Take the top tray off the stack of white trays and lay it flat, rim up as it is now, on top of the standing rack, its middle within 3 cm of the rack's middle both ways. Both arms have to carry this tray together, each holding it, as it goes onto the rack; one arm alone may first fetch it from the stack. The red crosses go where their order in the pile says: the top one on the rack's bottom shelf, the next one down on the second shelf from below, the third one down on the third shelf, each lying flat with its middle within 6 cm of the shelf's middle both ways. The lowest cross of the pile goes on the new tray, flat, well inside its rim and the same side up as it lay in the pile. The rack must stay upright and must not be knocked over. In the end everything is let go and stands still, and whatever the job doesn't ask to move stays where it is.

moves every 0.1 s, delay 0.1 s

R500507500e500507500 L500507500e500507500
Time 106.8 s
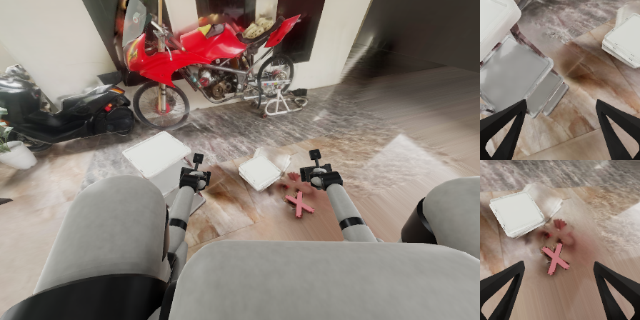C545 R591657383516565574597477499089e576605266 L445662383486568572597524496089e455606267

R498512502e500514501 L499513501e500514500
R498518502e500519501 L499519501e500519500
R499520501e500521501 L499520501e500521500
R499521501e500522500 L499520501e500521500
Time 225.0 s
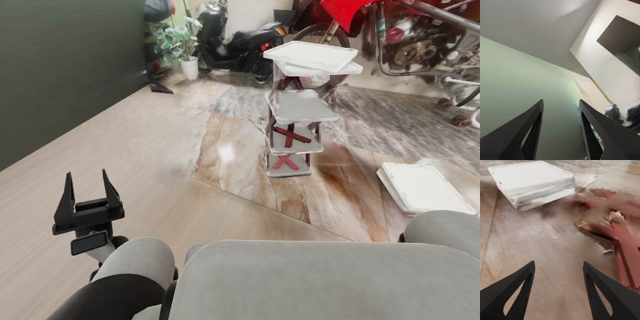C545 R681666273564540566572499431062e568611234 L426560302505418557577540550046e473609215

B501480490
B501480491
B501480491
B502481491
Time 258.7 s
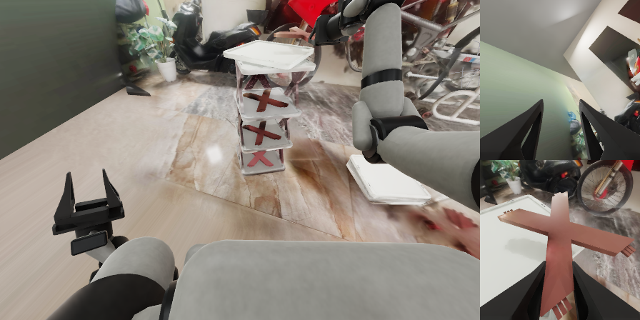C545 R563528422479541589597500523032e570549310 L426560302505418557577540550046e473609215

R467496501498496499490
R471496500499496499490
R473497500499496499490
R475497500499497500490
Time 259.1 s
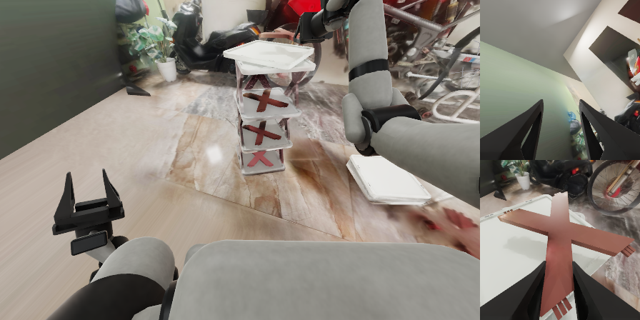C545 R550528423474544586596500529032e565545311 L426560302505418557577540550046e473609215

R475497500499497500490
R476497499499497499490
R477498499499497499490
R484505500
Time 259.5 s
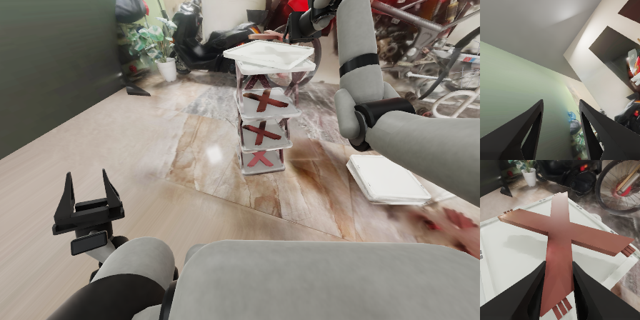C545 R541528423471546584595501533032e562543312 L426560302505418557577540550046e473609215

R490512500500499500490e502507500
R496517500e505512499
R500518500
R502511501
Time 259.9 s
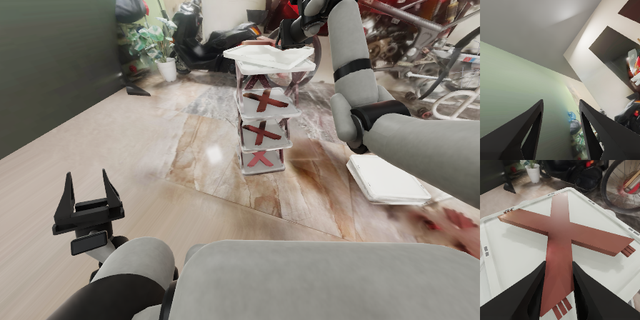C545 R537533423469548582594501534032e561544312 L426560302505418557577540550046e473609215

R500507501
hold
R499498500
R500497500
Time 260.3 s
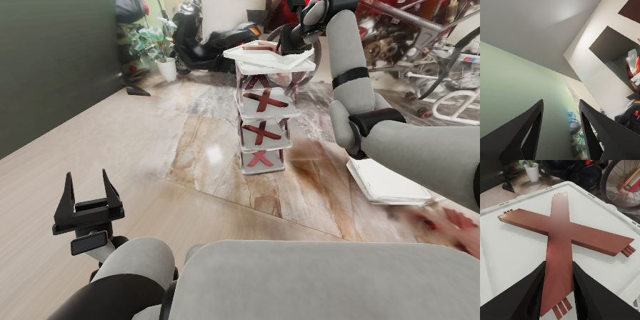C545 R537536423469548582594501534032e562547312 L426560302505418557577540550046e473609215

R500497500
R500497500
R500497500
hold
hold
